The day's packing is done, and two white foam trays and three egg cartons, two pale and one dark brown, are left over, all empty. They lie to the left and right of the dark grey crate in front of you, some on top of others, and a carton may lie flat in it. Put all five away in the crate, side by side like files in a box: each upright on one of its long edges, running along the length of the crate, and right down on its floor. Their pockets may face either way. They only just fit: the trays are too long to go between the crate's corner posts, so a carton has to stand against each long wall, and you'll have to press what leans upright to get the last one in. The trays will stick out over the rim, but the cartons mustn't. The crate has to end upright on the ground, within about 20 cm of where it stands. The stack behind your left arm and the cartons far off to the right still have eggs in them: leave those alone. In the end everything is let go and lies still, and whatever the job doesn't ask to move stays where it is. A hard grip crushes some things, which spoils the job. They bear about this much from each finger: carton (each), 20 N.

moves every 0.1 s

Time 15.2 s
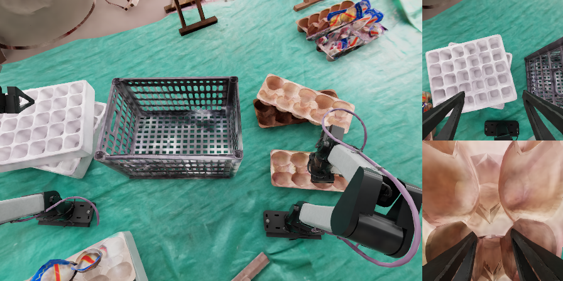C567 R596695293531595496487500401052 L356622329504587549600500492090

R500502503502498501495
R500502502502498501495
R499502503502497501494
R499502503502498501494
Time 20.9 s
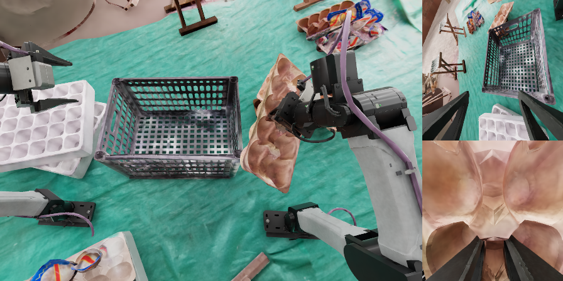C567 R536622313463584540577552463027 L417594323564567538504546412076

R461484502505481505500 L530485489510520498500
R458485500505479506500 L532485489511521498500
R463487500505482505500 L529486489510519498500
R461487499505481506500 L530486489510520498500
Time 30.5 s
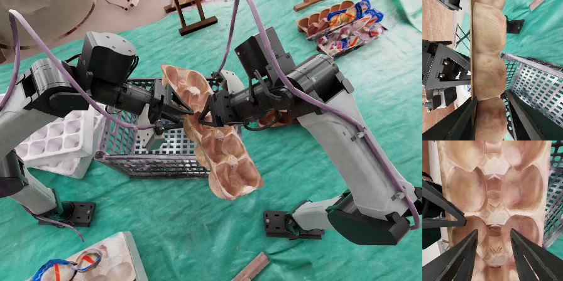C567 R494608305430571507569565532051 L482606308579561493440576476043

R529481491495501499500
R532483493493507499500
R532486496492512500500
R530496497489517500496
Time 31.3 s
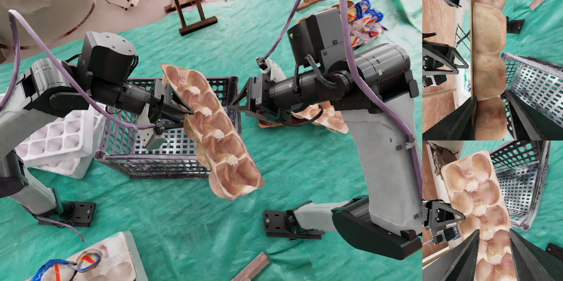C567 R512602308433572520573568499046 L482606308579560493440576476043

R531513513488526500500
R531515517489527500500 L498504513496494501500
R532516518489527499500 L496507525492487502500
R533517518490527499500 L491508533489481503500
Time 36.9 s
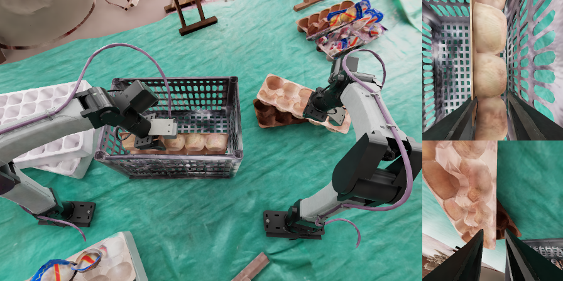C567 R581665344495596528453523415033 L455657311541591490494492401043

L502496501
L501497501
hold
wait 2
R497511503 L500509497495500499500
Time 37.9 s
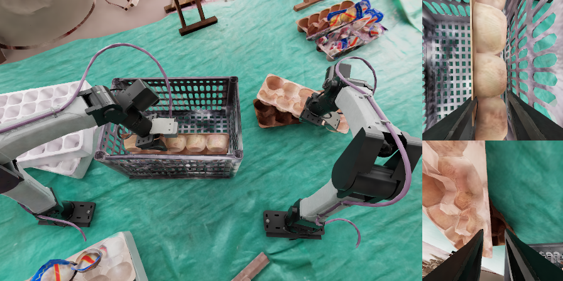C567 R580672343495597526452520414033 L455659310542589483494484401043

R497519513504499499500 L499526490489500501500
R498518511503500499500 L499523492491500501500
R499515510 L500519493493500501500
R499511510503500499500 L499516493495500501500
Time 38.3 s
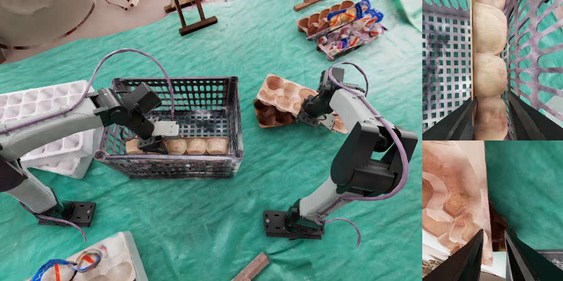C567 R580678345495596526453521414033 L455663309542588478495478403043

R499510509 L499515494495500501500
R498508506 L498515494496500501500
R498508506 L498514495496500501500
R498509505 L497513495497500501500
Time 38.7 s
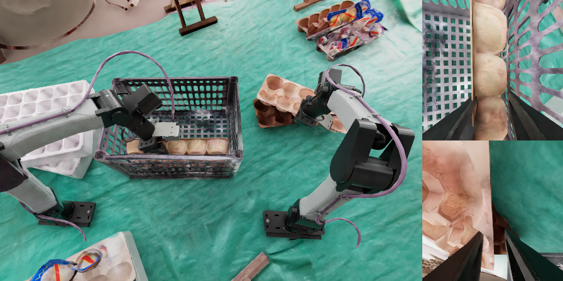C567 R579680347495596527453522415033 L456664308543587476495476403043

R499510505 L498511496497500501500
R499508504 L498511496497500502500
R499504504 L497510496497500502500
R499502503501500500495 L497510496497500502518
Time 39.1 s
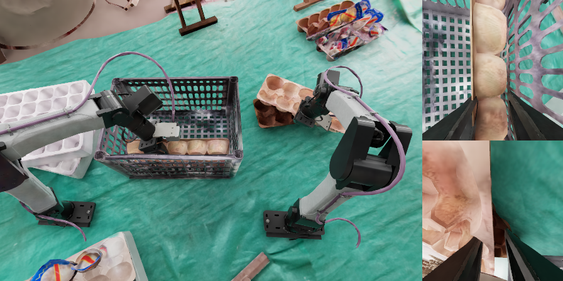C567 R580682347495596527453522415032 L456665308543587476495475403046

R499501503501500500495 L497508497498500502518
R498501503501499500494 L498506498499500501511
R498501502501499499494 L499502500
R498500502501499499494
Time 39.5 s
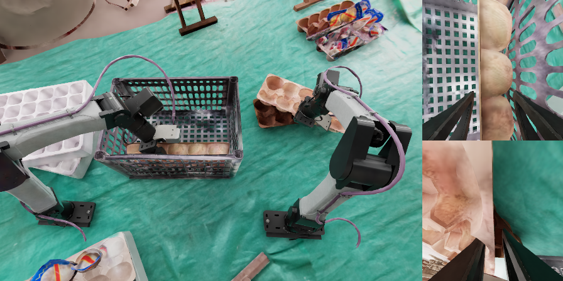C567 R579682348495596528453522415025 L455667307542587474495473404060

R499501501501500500494
R500501500500500500494
R501500499500500500494
R501500500500500500494
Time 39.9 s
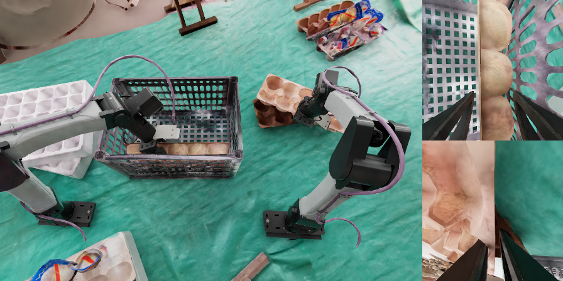C567 R579683348495596528453523415016 L455667307542587474495474404060

R501500500500500500494
R501500500500500500494
R500500500500500500495
R500500500500500500495
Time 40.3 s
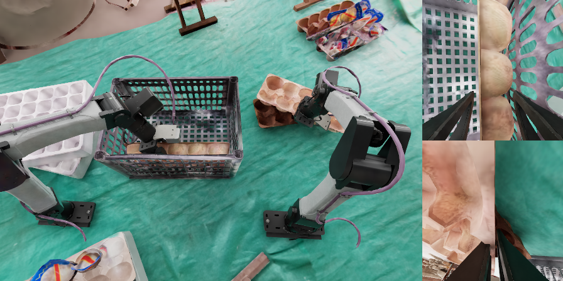C567 R579683348495596528453523415006 L455667307542587474495474404060

R500500500500500500495
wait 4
R500500499500500500507
hold
hold
hold
R500483498500499499500 L499483504
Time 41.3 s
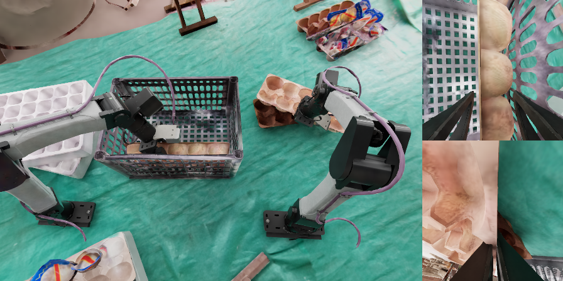C567 R579682348495596529453523415003 L455667307542587474495473404060

R500466498 L499466508
R499449499502495494500 L498452513501497500500
R499436500505491490500 L496446516501495499500
R498429501509486484500 L486455514499489501500
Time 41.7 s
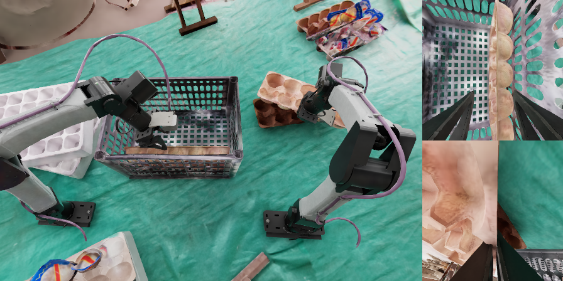C567 R579673347498596527457524413003 L456653312546586478498477403060

R498430499509483481500 L478462513498484503500
R498435498508482479500 L473465513497478502500
R500437498508482479500 L472463515499475501500
R500438498509481478500 L472464516499473500500
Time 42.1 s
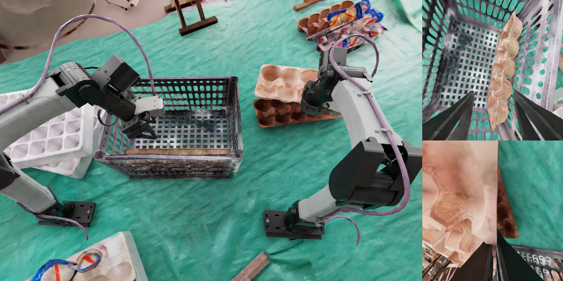C567 R577657347509594534477535409003 L448643317548587487518476405060

R500437499509481477500 L471467517499472500500
R499436500510481477500 L471472517498472500500
R499436501511481477500 L470475517498471500500
R499437501511482476500 L469478515497471500495
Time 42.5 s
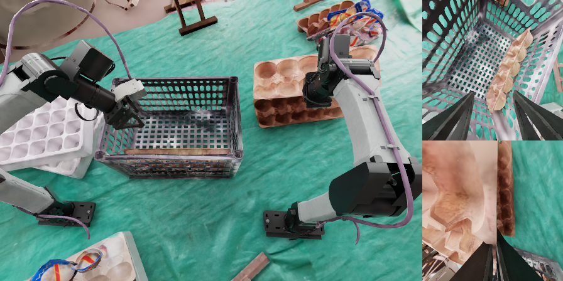C567 R575643347519589542502542409003 L439635322550586501544475414059

R499437500510482476500 L468480514497471500495
R498436502511482476500 L467484512496472500500
R497436502511483476500 L466488511496472500500
R496437501511483475500 L465493509495472501500
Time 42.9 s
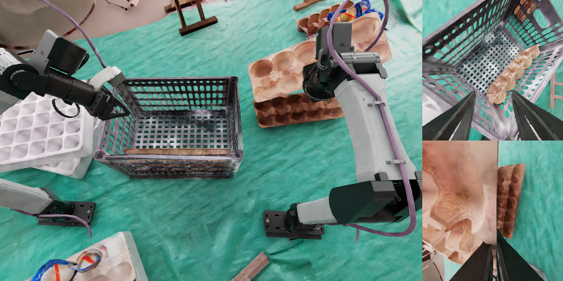C567 R573629347528581551528544415003 L429628326550586513566473430056

R495437501511483475500 L465494508495471501500
R494437501511484475500 L465495508495471501500
R494437501511484475500 L464496507495471500500
R493438501511485475500 L464498506495471500500
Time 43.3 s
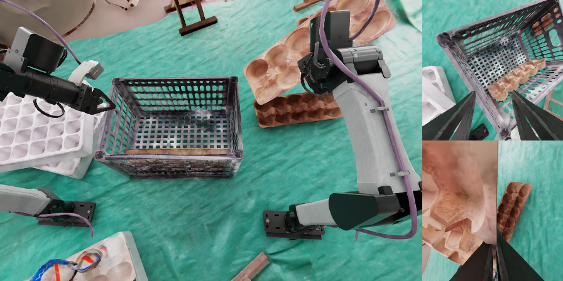C567 R569617348534572560552539424003 L419626328545586524583470453056

R492438500511485475500 L463499505495472500500
R490439500510485475500 L464500504495472501500
R489439500510485475500 L464502503494472501500
R488440500510486476500 L464503502494471501495
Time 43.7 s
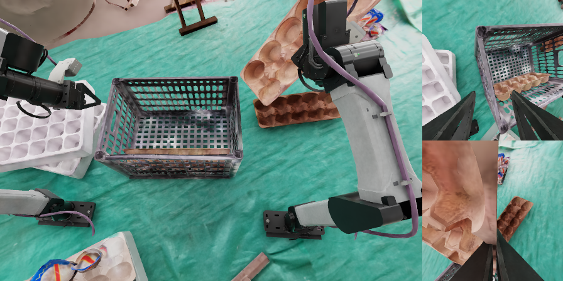C567 R564606349537562569572528437003 L408625329537587531592468479055

R487443500510487475500 L464505501494471501495
R485445501509487475500 L463506499495471501500
R484447502509488475500 L463506498495471501500
R482448503509488476500 L463507497495471501500
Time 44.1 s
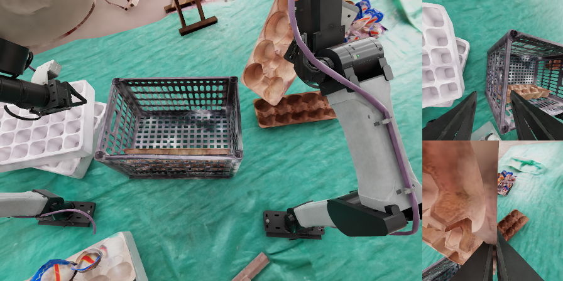C567 R559596349538553576585512449003 L399626329529589536595468504051

R480452505508489476500 L464507497495471501500
R478456506507489476500 L464509495494471501500
R476458506507489475500 L465510494494471501500
R475460504506490476500 L465511492495472502500
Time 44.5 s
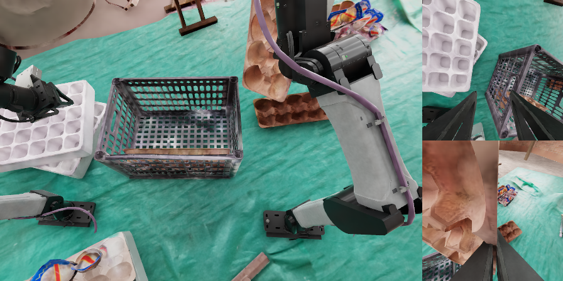C567 R550588350538542582592487464003 L388628328518591538588468535051

R474460503506490476500 L465512491494472502500
R472461502506490477500 L465513490494471502500
R471464501506491477500 L465513490494471502500
R469467500505491477500 L467515488494471503500
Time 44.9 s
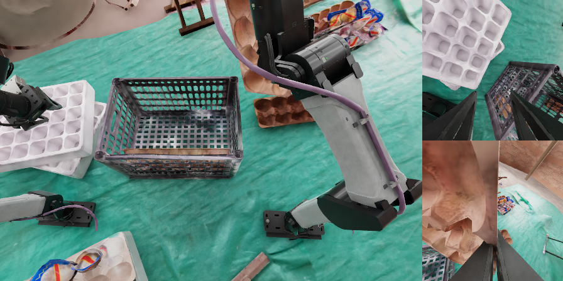C567 R539582351536535587590463478003 L378631325507593537575471559051

R468469501505491478500 L467515486494471503500
R467471500505492478500 L468516485494471503495
R466473499504492478500 L467517484493471503495
R464475498504492479500 L469518483493472504500
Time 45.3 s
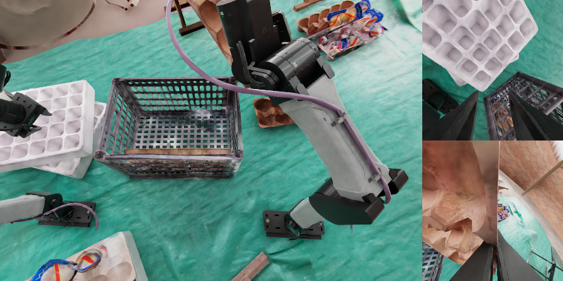C567 R527580351532529590580440490003 L369636322496595532555475579047

R463477497504492479500 L469519482493472504500
R462481496504492479500 L471519481492472504500
R460483496503492479500 L471519479492471504500
R459486495503493481500 L473519479492472505500
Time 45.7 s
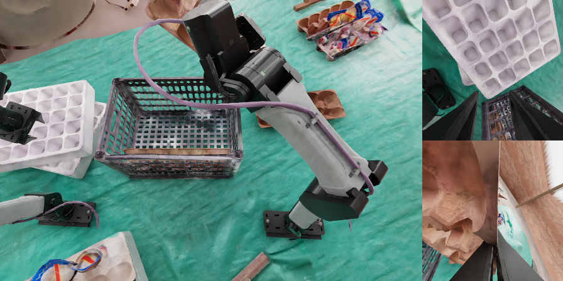C567 R513580350528524593562422502003 L362642318487596524532481593047

R459489495503493482500 L474520477491473505500
R471488496504495488500 L480515482493480505500
R472488495504495489500 L481514482493481505500
R470490495504495488500 L482515480492481505500
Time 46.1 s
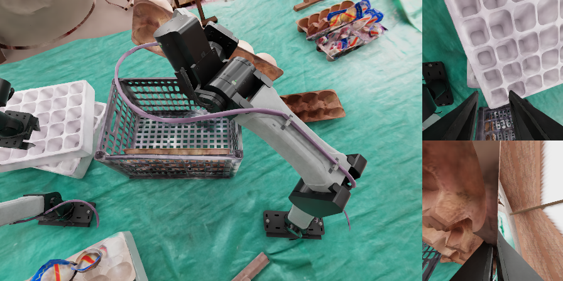C567 R502582349524522594545411509003 L356648313481597515511487598047

R470492495504496490500 L483514481492482505500
R465497495503495490500 L483515479491482505500
R465499494503495490500 L483516478491482506500
R468496494503495491500 L484516478490483506500
